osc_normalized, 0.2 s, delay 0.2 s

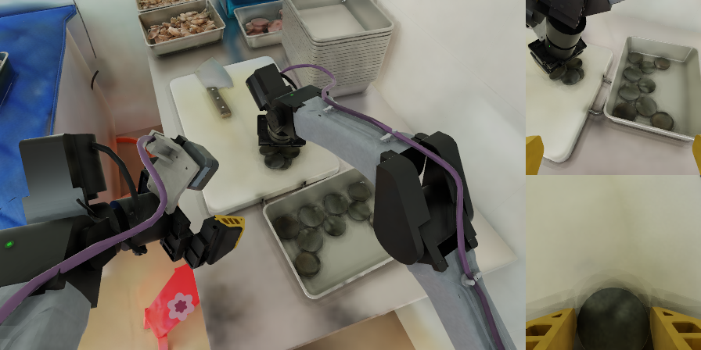R 541 61 35, 57 0 -82, 1 -100 0, 43. L 254 158 218, 57 -67 -48, -75 -66 2, 93. Camera 27 81 593, 58 3 -81, 3 -100 -1

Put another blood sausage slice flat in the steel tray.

[-0.190, -0.080, 0.278, 0.001, -0.010, 0.115, 0.17, 0.000, 0.000, 0.000, 0.000, 0.000, 0.000, -1.00]
